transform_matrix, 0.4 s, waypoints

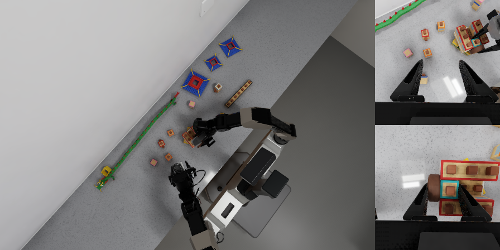R 328 16 78, 6 52 -85, 99 -13 -1, 51. L 318 180 213, 62 -33 -71, -47 -88 0, 66. Camera 294 142 1303, 11 -12 -99, -75 -67 0
right matrix: 0.118 0.991 0.060 0.328 0.844 -0.132 0.519 0.016 0.523 -0.011 -0.852 0.078; gripper: 0.051
left matrix: 0.623 -0.471 0.624 0.318 -0.334 -0.882 -0.332 0.180 0.707 -0.001 -0.707 0.213; gripper: 0.066

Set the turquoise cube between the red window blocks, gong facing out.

right matrix: 0.131 0.990 0.055 0.329 0.848 -0.141 0.512 -0.027 0.514 -0.020 -0.857 0.076; gripper: 0.010
left matrix: 0.623 -0.470 0.625 0.317 -0.334 -0.882 -0.331 0.180 0.707 -0.002 -0.707 0.213
